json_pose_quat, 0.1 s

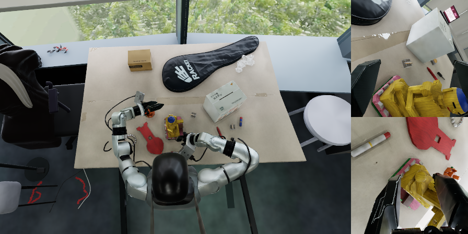R 200 -44 114, 13 57 -81, 46 69 56, 36. L 389 52 154, 38 -89 -27, -50 -44 75, 80. Camera 3 -15 1039, 33 -2 -94, -6 -100 0
{"right": {"position": [0.200, -0.044, 0.114], "rotation": [0.014, -0.248, -0.919, -0.306], "gripper": 0.036}, "left": {"position": [0.389, 0.052, 0.154], "rotation": [0.517, 0.789, -0.112, 0.313], "gripper": 0.080}}

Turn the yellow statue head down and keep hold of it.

{"right": {"position": [0.202, -0.062, 0.125], "rotation": [0.089, -0.305, -0.886, -0.337]}}
